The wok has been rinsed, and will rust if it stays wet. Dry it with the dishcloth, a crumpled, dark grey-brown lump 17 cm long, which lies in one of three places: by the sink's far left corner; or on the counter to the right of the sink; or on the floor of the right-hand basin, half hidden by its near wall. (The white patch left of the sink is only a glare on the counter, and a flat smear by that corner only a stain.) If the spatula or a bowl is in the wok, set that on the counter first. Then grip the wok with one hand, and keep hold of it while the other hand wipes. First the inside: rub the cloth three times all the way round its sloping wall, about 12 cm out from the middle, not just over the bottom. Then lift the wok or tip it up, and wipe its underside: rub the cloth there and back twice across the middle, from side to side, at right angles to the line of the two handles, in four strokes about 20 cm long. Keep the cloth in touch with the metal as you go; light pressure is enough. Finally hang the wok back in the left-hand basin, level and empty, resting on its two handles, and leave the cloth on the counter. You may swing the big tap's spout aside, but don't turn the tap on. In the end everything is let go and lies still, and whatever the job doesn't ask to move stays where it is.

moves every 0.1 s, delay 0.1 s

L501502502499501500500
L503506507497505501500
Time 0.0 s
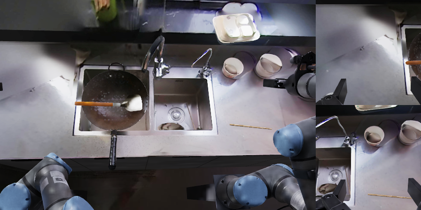C568 R629693351499587550600500502087 L373697340499589546600499505088

L508513516495510501500
L513521525492516502500
L521530534490521503500
L530539541487526505500
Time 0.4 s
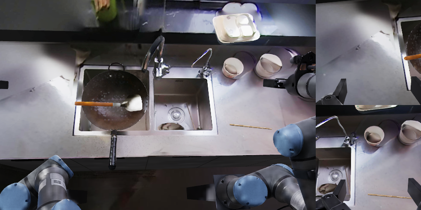C568 R629693351499587550600500502087 L377704347504593537599500488088

L541548545486530507500
L554556547485533508500
L567564546485535510500
L579571543485536511500
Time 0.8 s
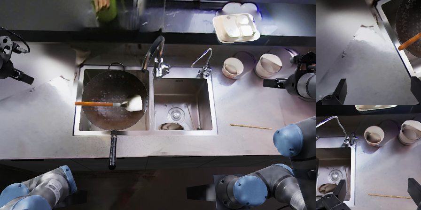C568 R629693351499587550600500502087 L395724364506598518587504450088

L589578535486538513500
L596581524487538513500
L600582512488537514500
L598580501490535514500
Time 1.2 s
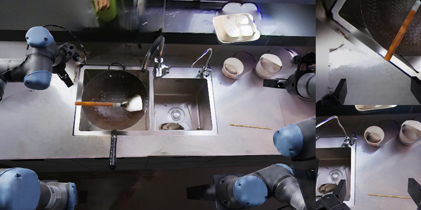C568 R629693351499587550600500502087 L428752374494600500554504416088

L591576492492532513500
L580568485493529511500
L566557482495524510500
L550543483496518508500
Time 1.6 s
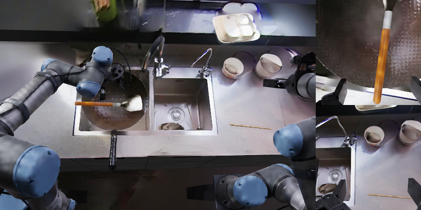C568 R629693351499587550600500502087 L458777369478597496519501402088

L530527488498511505500
L514512495499505502500
L503503499
hold
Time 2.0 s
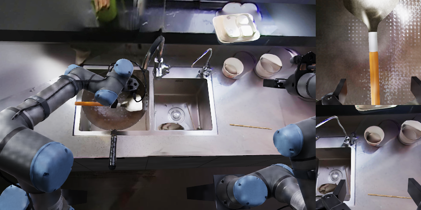C568 R629693351499587550600500502087 L466784367473596497509500400088

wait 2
L496524501500499502500
L486567501499498507500
L480584498499497509500
L485556497499498506500
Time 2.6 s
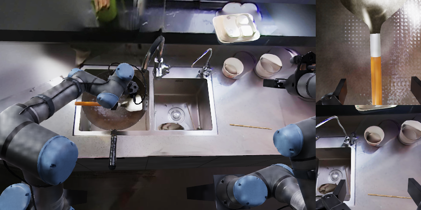C568 R629693351499587550600500502087 L462802367467594496511500401088

L495517499
hold
hold
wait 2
L500500500500500500460
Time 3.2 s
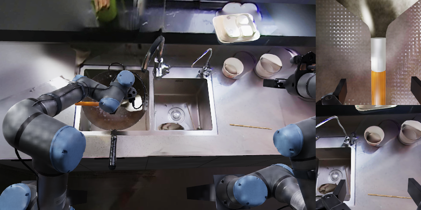C568 R629693351499587550600500502087 L461806366466594496512500401088

L500500500500500500460
L500500500500500500460
L500500500500500500460
L500500500500500500460
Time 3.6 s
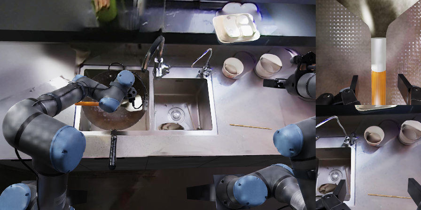C568 R629693351499587550600500502087 L461806366466594496512500401046

L500500500500500500460
L500500500500500500468
L500500500500500500480
L500500500500500500480
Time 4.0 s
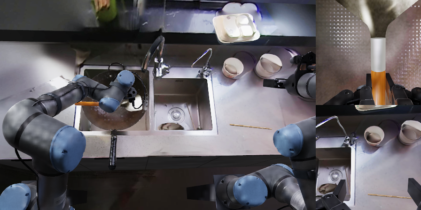C568 R629693351499587550600500502087 L461806366466594496512500401021

L500500500500500500480
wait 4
L500478500
L500455500
L490443500501500496490
L481448500502500492490
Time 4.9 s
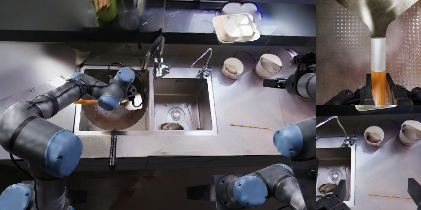C568 R629693351499587550600500502087 L460794366467594496512500401021

L473455499502500489490
L474454500502500489490
L473455500501500489490
L473455499501500489490
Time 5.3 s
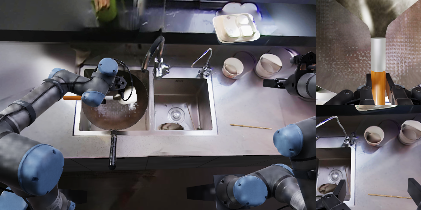C568 R629693351499587550600500502087 L450779366480598497512500401021

L473455499501500489490
L473455499502500489490
L482470500501500493490
L492487499501500497490
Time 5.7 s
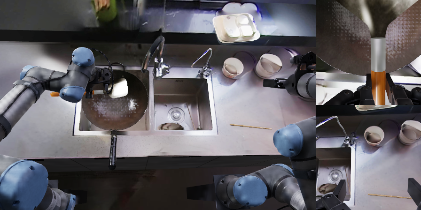C568 R629693351499587550600500502087 L441764366493600499512500401021

hold
hold
hold
hold
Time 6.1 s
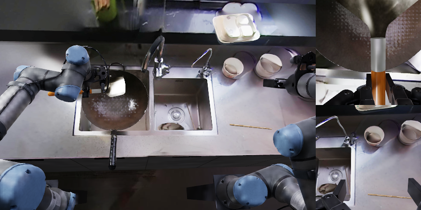C568 R629693351499587550600500502087 L441764366493600499512500401021

L494501503500497499490
L475508511501487499490
L446518522501473499490
L416530528502459499490
L394536527502449498490
L379540519502442498490
